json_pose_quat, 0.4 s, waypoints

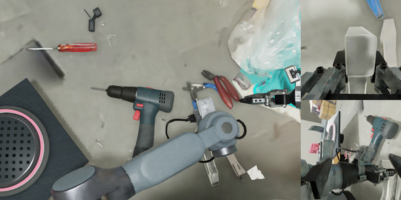R 323 -234 252, 31 88 -36, 20 -43 -88, 83. L 276 -127 55, 8 -1 -100, 0 -100 1, 22. Camera 141 76 1336, 22 -7 -97, -28 -96 0
{"right": {"position": [0.323, -0.234, 0.252], "rotation": [0.534, -0.824, 0.001, -0.188], "gripper": 0.083}, "left": {"position": [0.276, -0.127, 0.055], "rotation": [0.004, 0.999, 0.000, 0.041], "gripper": 0.022}}

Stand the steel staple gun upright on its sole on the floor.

{"right": {"gripper": 0.084}, "left": {"position": [0.276, -0.125, 0.051], "rotation": [0.001, 0.999, -0.001, 0.041], "gripper": 0.000}}
